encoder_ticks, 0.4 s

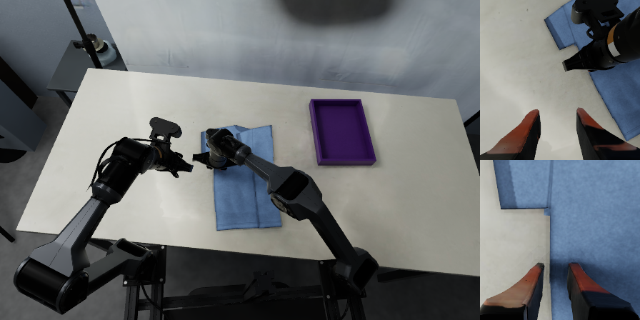R joints 45 144 -121 2 62 47, 340 117 21, 11 14 -98, 3 -99 -14, 25. L joints -23 65 -56 6 62 -6, 257 222 219, 41 -11 -90, -28 -96 -1, 35. Camera -104 21 952, 46 1 -89, 7 -100 2
2557,3690,677,2070,2754,2584,25,1784,2783,1410,2114,2759,1983,35

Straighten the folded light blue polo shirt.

2555,3698,691,2071,2725,2583,24,1784,2783,1410,2114,2759,1983,36
